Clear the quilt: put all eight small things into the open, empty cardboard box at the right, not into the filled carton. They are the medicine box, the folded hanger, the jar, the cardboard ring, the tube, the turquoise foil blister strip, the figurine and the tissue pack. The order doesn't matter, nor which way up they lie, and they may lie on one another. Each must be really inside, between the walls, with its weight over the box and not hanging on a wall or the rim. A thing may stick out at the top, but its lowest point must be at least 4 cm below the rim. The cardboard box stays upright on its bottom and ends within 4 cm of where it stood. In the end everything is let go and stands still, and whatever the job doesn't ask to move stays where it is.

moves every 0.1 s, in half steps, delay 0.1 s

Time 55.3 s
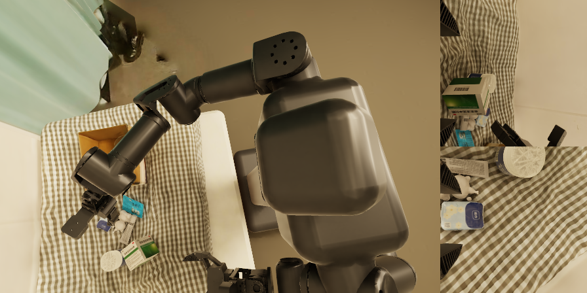C577 R397721234467585459411487544061e472655315 L467698195403524497497500600095e612678206

R494514501
R496514499
R499514496
R501510496
R502506498
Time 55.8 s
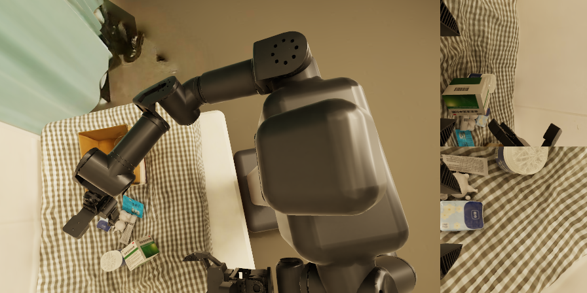C577 R396724234467585459411487545061e472655313 L467698195403524497497500600095e612678206

R502502498
R502502498
R502502498
R502502498
R502502498
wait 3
R497520495500498502500
R493538493
R498534500
R496526501
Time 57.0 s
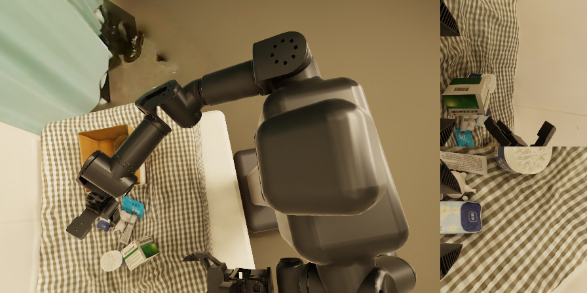C577 R396729232467585458411487544061e473656311 L467698195403524497497500600095e612678206

R492526498
R494528499502498500500
R496524501
R496512501
R496510499
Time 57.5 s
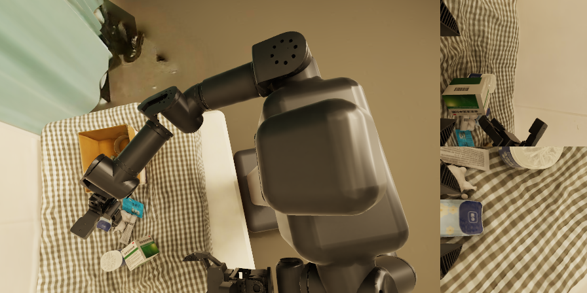C577 R394734232468585458411487543061e474656308 L467698195403524497497500600095e612678206

R496510499
R496512499e497492495
R496514501e497492493
R491510502
R496506501
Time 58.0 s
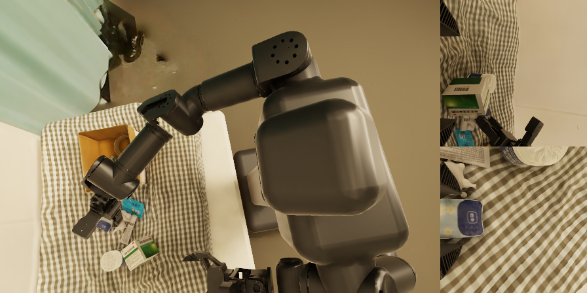C577 R394737231467585458411487543061e474655306 L467698195403524497497500600095e612678206

hold
hold
hold
hold
R500502500500500500469
R500500498500500500469
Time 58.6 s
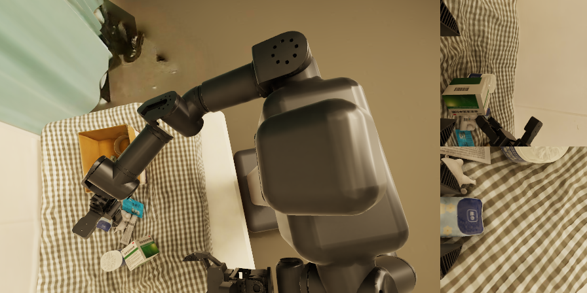C577 R393738231467585459411487543056e474655305 L467698195403524497497500600095e612678206

R500500500500500500475
R498500502500500500486
R498500502500500500486
R498500502500502502486
hold
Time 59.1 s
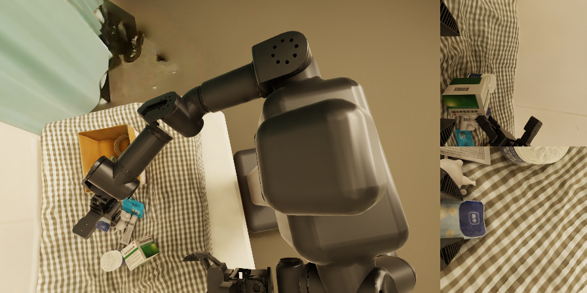C577 R393738231467585458411486543045e474655305 L467698195403524497497500600095e612678206

hold
hold
hold
R502470500
R500438500
R494398499502490500490
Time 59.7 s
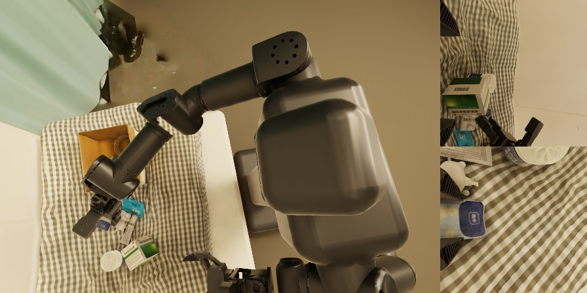C577 R394735232467585459411487544045e473654307 L467698195403524497497500600095e612678206

R494380499504482501490
R489380522507480504490
R492390539508480502490
R493422556508482502490
R492446560506484501490
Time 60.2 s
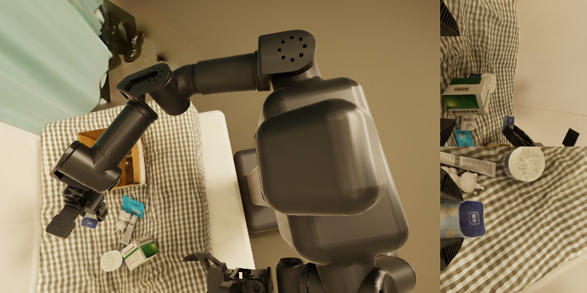C577 R393707239476588459405487528045e467642319 L467698195403524497497500600095e612678206

R495464564506486501490
R492472539504492503490
R496486540504492503490
R499492555506488501490
R490492578506488501490
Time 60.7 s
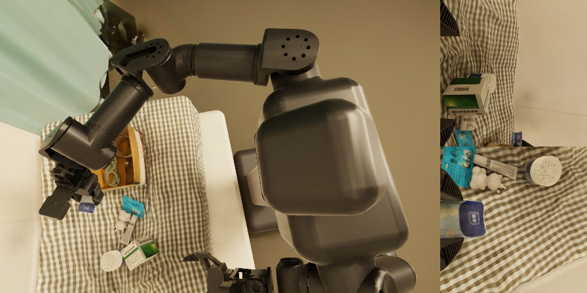C577 R393703252480590460403487520045e465636330 L467698195403524497497500600095e612678206

R495492546504492501490
R497496546504492501490
R499496555504486501490
R490498578506488501490
R497498546504492501490
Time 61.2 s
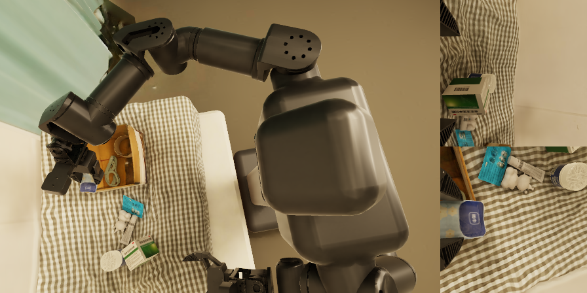C577 R392702269485591462401487509045e467633342 L467698195403524497497500600095e612678206

R497498544504492501490
R499500557504488501490
R492502578506488501490
R496502548504492501490
R495510544504492501490
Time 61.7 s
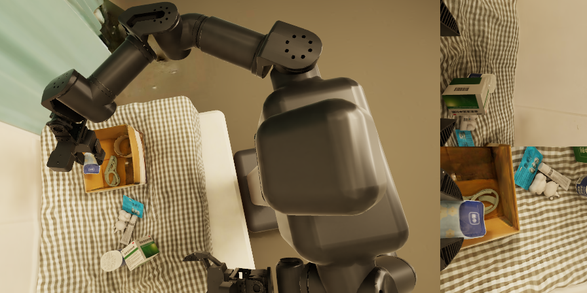C577 R392703282488593464401487501045e469632350 L467698195403524497497500600095e612678206

R497520555506488501490
R493528574506490499490
R497520546504494499490
R498532532504494499490
R500542522504490501490
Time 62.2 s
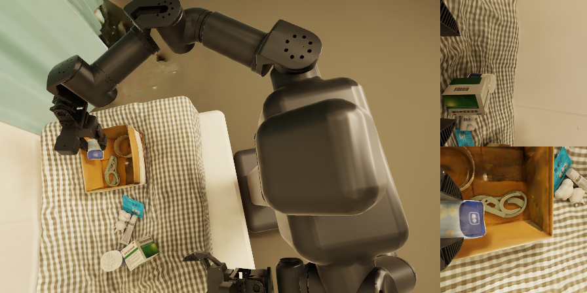C577 R391708294491594467401488491045e471633354 L467698195403524497497500600095e612678206

R501550527504492499490e503530496
R500540518502494498490e503526495
R500524508
R499518504
R498520500
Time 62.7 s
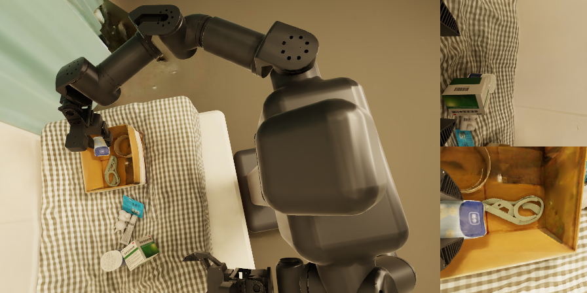C577 R391716299494595469401489487045e471637353 L467698195403524497497500600095e612678206

R498520498
R500518500
R500516500
R500514500
R498514498
